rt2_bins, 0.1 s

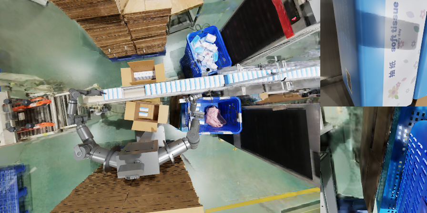R 425 -529 372, 2 2 -100, 0 -100 -2, 77. L 620 490 422, 0 -48 -88, -1 -88 48, 96. Camera 336 -214 1592, 4 -1 -100, -10 -99 0

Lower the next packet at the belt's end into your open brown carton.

0 128 128 128 128 128 128 51 128 128 123 128 128 128 0
